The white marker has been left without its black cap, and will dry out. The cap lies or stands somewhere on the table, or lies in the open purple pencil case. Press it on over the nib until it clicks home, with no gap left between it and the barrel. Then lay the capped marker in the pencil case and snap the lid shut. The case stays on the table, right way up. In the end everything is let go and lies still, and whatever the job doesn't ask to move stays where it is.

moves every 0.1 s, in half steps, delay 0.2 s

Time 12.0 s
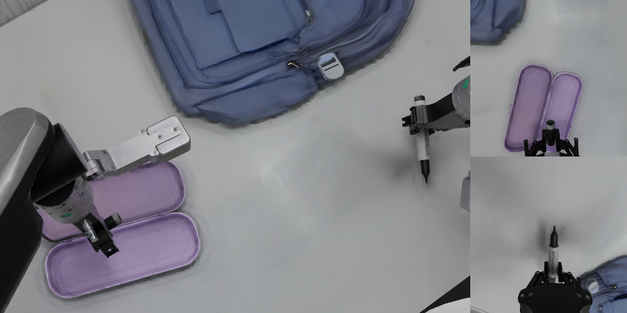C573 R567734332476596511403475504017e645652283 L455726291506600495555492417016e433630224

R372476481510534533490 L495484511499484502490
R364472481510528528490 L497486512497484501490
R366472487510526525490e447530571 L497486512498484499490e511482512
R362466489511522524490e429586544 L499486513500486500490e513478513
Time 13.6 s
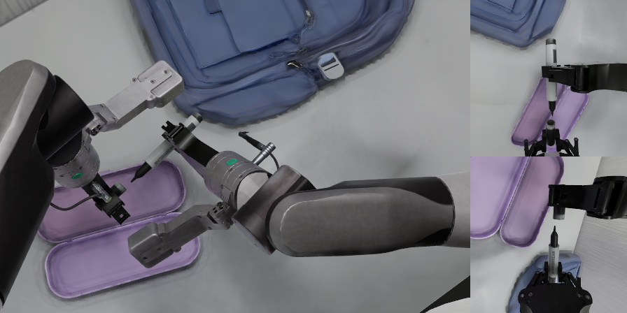C573 R478719322449568552448427545017e588695293 L458720299507600494570491429017e440625232

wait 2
L503502502
L510502507
L517500514
L520498520
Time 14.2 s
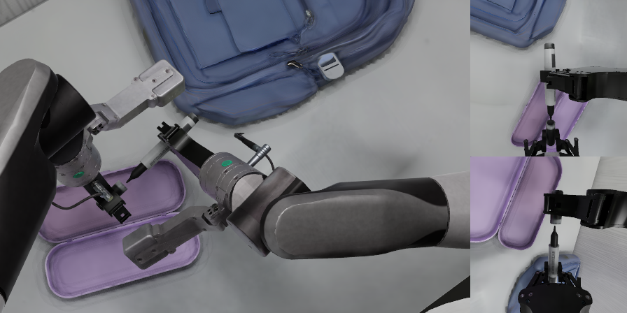C573 R478719322449568553448427545017e587695293 L459721300507600493570490430017e441625234

L524498522
L525498523
L525498523
L525496523e528494523
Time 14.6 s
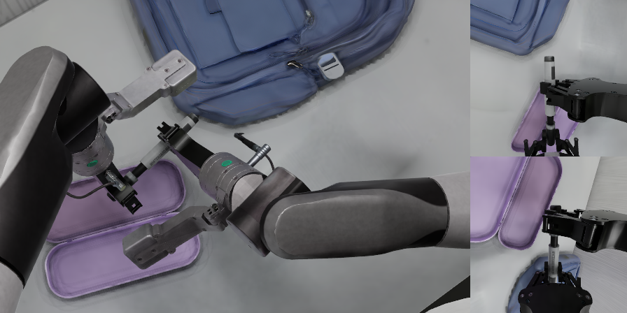C573 R478719322449568553448427545017e587695293 L463720304507600493570491430017e445626237

L524498522e527494520
L524496522
R497498493 L526496522
R497498491 L526496519
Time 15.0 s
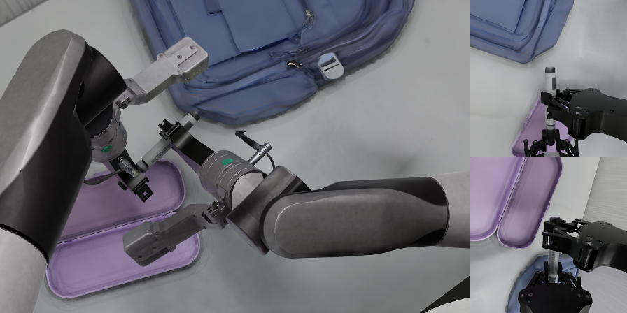C573 R479719323450568554449427545017e587695293 L465720307506600493571491430016e449626241

R493498486 L524496515
R490498482 L520496510
R491500480496496502490 L519496507
R490500479496496502490 L519496507
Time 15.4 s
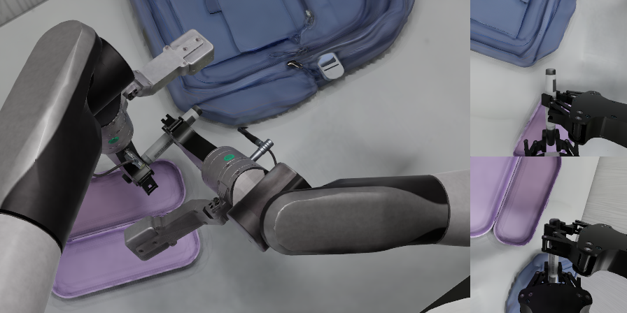C573 R479719325451568555449427545017e588694293 L466720309505600493572491431016e451626242

R490498479496496502490 L519496507
R490498479496494502490 L519496507
R490498479496494502490 L519496507
R490498479 L519496507
R490498479 L520496506
R490498479 L520496506
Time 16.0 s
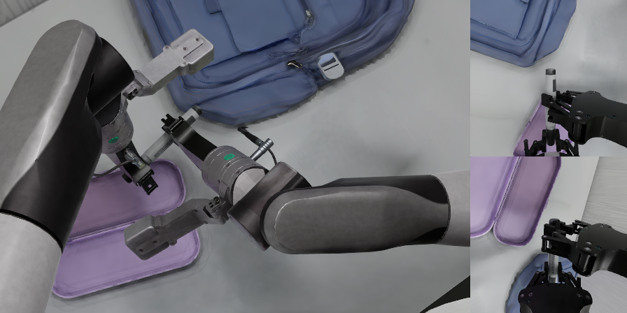C573 R479719325451568555449427545017e588695293 L466720309505600493572491431016e451626242

R490498479 L511496498
R491498480 L502498489
R492496483 L497498486
R493498488 L493498486
R496498495 L495498492
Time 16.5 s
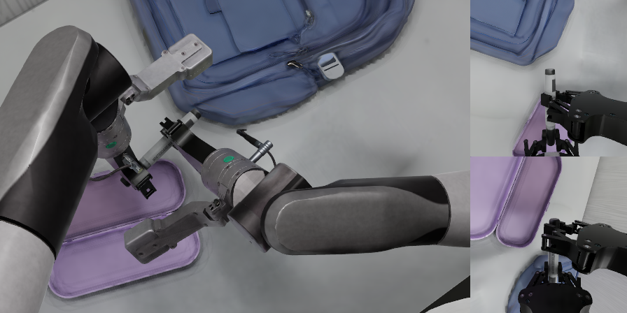C573 R478719323450568553449427545017e588695293 L465721307506600493571491430017e449626241

hold
hold
hold
hold
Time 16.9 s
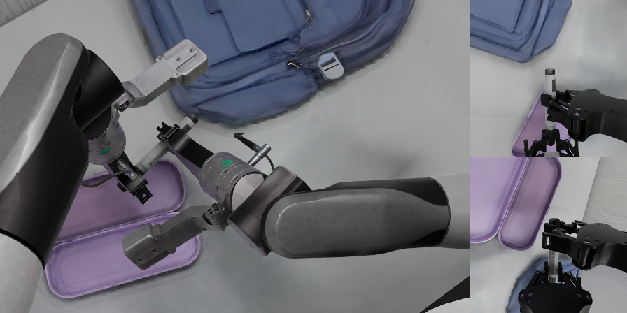C573 R478719322449568552449427545017e587695293 L465720306507600493570491430017e447625239

L499498497
L494500494
L496500495
L498500496
R502502504 L498500496
R502502504 L498500496
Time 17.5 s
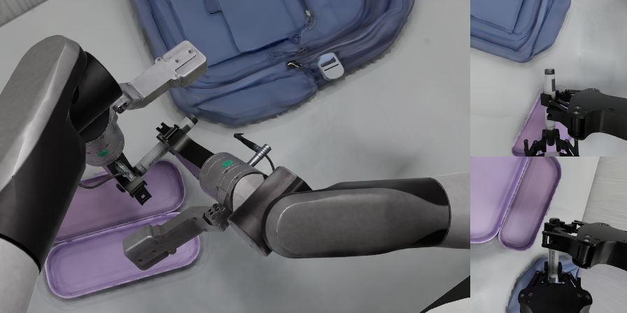C573 R478718321448568552449427545017e587695293 L464720306507600494570491429016e447625239

R502502504 L498502496
R502502504 L498502496
R502502504 L498502496
R502502504 L498502496
R502502504501502498524 L498502496
R502502504501502498524 L498502496
R501502503500502500520 L498502496
R500504496500500500505
R499502497
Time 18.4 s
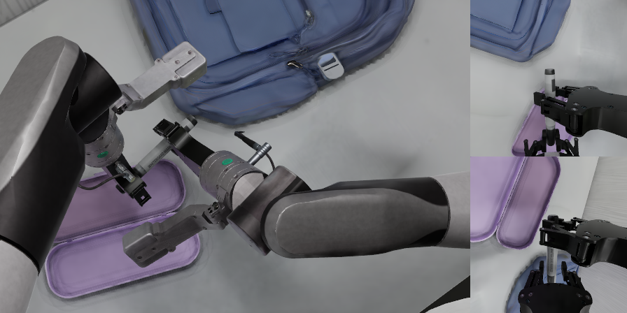C573 R478718322449568553449427545039e587695293 L464720305507600494570491429016e447625238

hold
hold
R507490490500494500500
R514480483502488501500
R519474481504484500500
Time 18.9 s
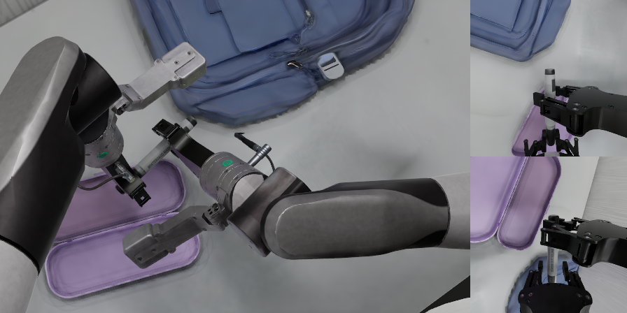C573 R478718321448568552448427544039e589694293 L464720305507600493570490429016e447625238

R521474482506484502500
R504492453505472510500e554484504 L488508485502508501490
R486514422502460518500e569488490 L477516469501516503490
R485534402501452517500 L468522453500522504490
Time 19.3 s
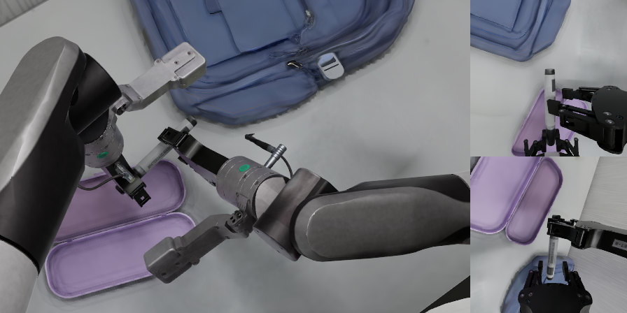C573 R479713315438564546446423534039e596692293 L464721304507600494569491428017e445625237

R485540398501450517500 L464526448501526506490
R486544393501452517500 L460528443501528506490
R487550391501452517500 L461528442501528506490
R487556391501454517500 L461528442501528506490
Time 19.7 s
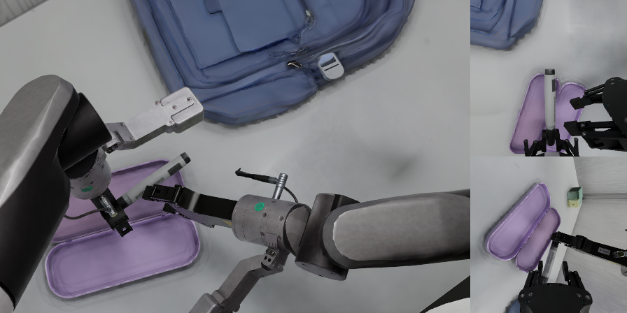C573 R474719294417552521450415513039e607691291 L457727294502600493555493417017e440624231

R488562393501456517500 L461528442500528504490
R493558412500468512500 L468524451501524503490
R495552430498478506500 L472520458502520504490
R497528460500488504500 L484510477501510503490
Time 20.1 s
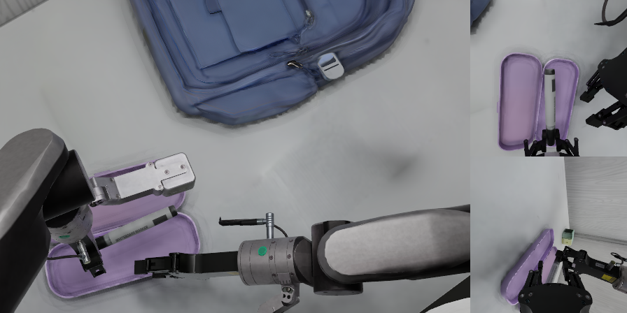C573 R472729273409541495459409499039e610691289 L449733283498600494538495408017e434622225

R500510486 L494502494e492508490
L500498504e494508494
hold
hold
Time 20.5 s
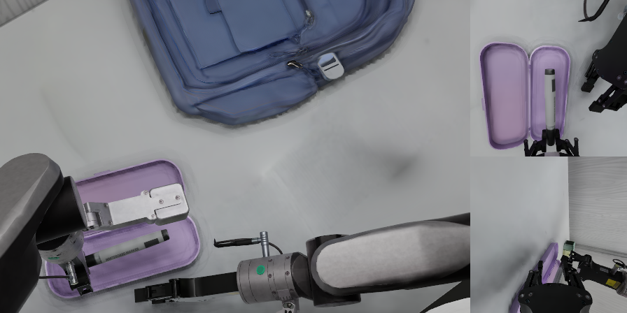C573 R471733269409539490461408497039e609692288 L447734279496600494534495406017e432622222

hold
R499500497500500500461 L501520503
R500500500500500500461 L501540503
R500500500500500500473 L504544498
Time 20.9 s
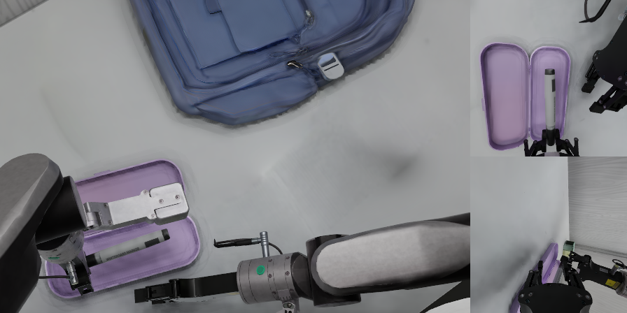C573 R471733269409539490461408497027e609692288 L447735280496600494534496406017e432624222

R500500500500500500493 L502538497
L501528498e497530498
L499522497e496528495
L504512498
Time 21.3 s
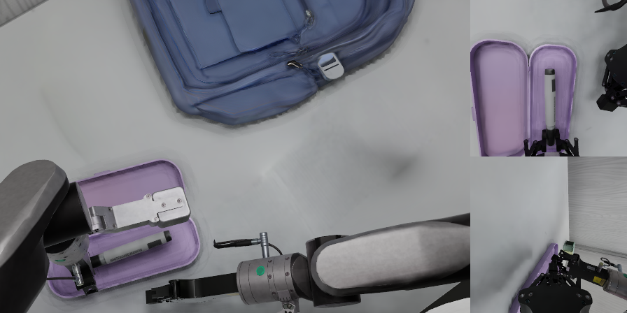C573 R471733268409539490461408497000e609692288 L447742280495600494533496406017e433629223

L501504498
hold
hold
L500500500500500500514
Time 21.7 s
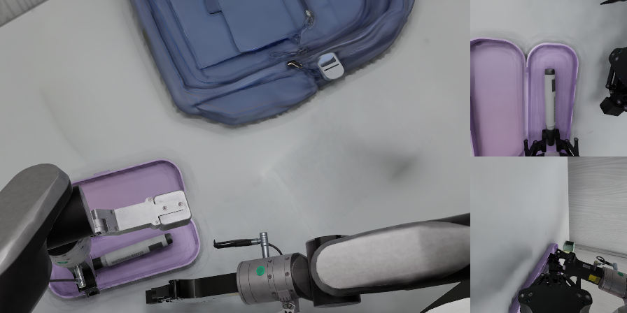C573 R471733268409539490461408497000e609692288 L447744280496600494534496406017e432631223

L500500500500500500513
L500500500500500500511
hold
hold
hold
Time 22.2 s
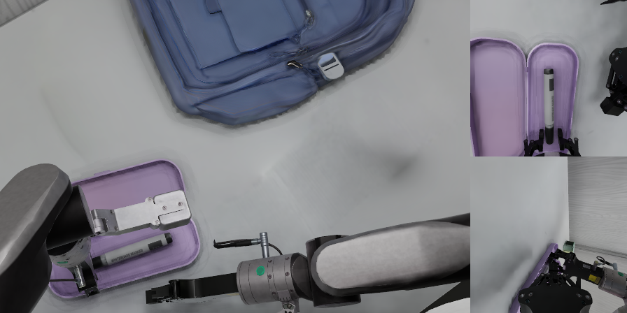C573 R471733268409539490461408497000e609692288 L447744280496600494534496406028e432630223

hold
L500472500
L500444500
L504440524503520502500
L508452539505540503500
L513470546504550505500
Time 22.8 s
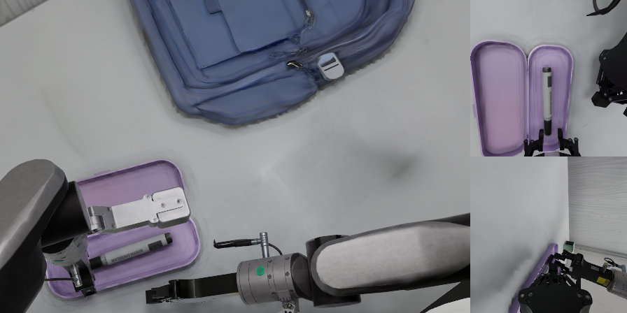C573 R471733268409539490461408497000e609692288 L448736281496600495529496404028e433627223

L512480548504550505500
L512488548504550505500
L510488547504550505500e516500523
R505504503508498495500 L512490548504552505500e518504521
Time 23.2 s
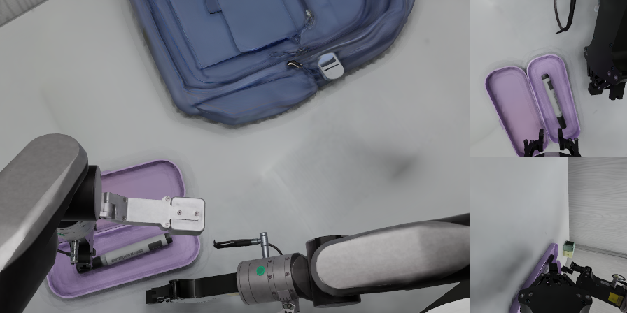C573 R471733268409539490461408497000e609692288 L451731291492600500493500400028e436622227

R508508505516494489500 L515492550504550505500
R509506508521494490500 L515496550504550505500
R507502507521494490500 L513496549504552505500
R510506507521494490500 L512498548504552505500
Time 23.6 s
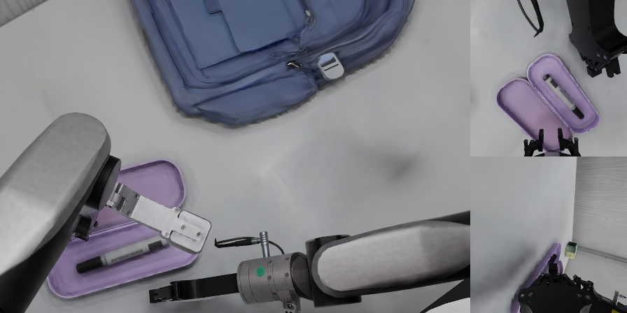C573 R472734269411545491456411487000e609691290 L453730300490599507457501410028e440623232

R509504508521492490500 L515498547504550505500e514516516
R509508508521492490500 L513500546504550505500e510524514
R506504509521494490500 L519504548505550503500
R505514510514496493500 L519506548505550503500
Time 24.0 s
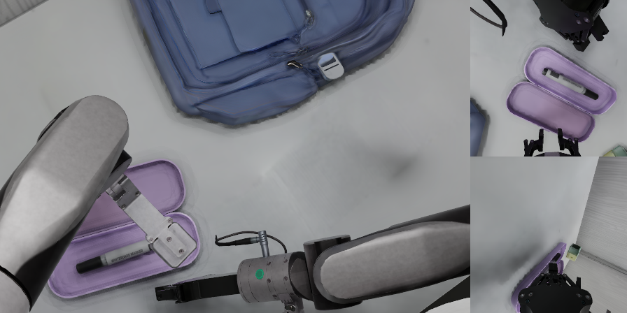C573 R475736271415553494450418471000e607690292 L455729310489599514426501433028e444624236

R500518512509496497500 L516506546502550504500
R499524513 L512522541502546504500
R496520509 L511538538502540504500e520548517
R497516508 L509554515501522503500e512560510
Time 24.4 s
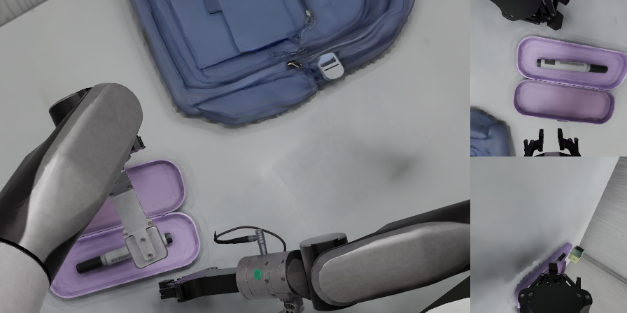C573 R475740273418557497448423464000e606689294 L458731321493598521407501463028e448629240

R498514506 L512562503
R497512505 L507550497
R497510505 L504536498
R498504503 L501518498
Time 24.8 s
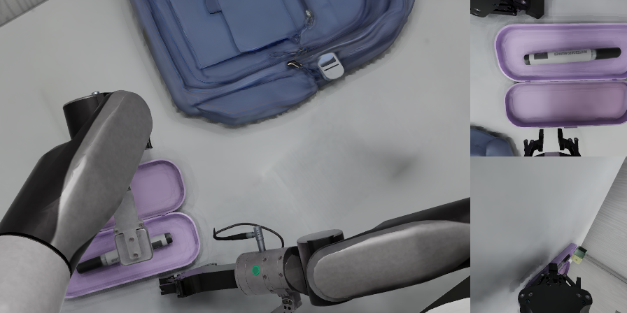C573 R475743274418557497448423464000e606690293 L459741323494597522404500472028e450637241

L503508499e499514497
Le498510496
hold
hold
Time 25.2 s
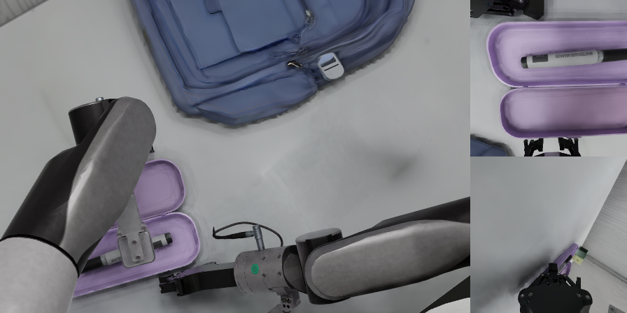C573 R475743275418557497448423464000e605690293 L459743323494597522404500473028e451639242

hold
L502500489
L505500482
L507498478
L509494479
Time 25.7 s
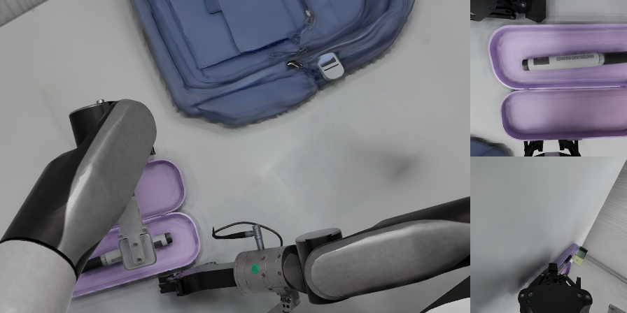C573 R475743275418557497448423464000e605690293 L459743321494597522404500472028e449639241

L506484483e478500483
L509478487e479498481
L511470486
L514460483
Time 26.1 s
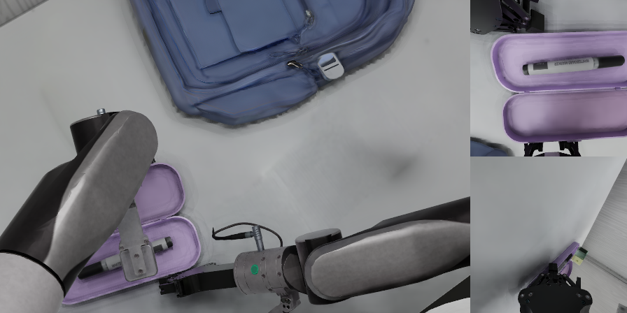C573 R475743274418557496448423464000e605690293 L459740318493597522404499472028e445637238

L513456480
L510458478
L510460473
L511462472
